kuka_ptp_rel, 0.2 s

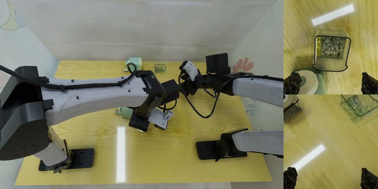R joints 11 79 33 -7 -27 -30, 300 -178 67, 45 54 -72, 76 -65 -1, 71. L joints -68 106 78 -67 -1 43, 126 19 77, -1 7 -100, -94 35 3, 66. Camera -36 39 609, 46 -5 -89, -6 -100 3

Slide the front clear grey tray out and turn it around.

R: GRIP(71.1)
L: PTP_REL {A1 -1.30, A2 1.58, A3 0.56, A4 -0.72, A5 -1.55, A6 -0.12}
L: GRIP(64.9)
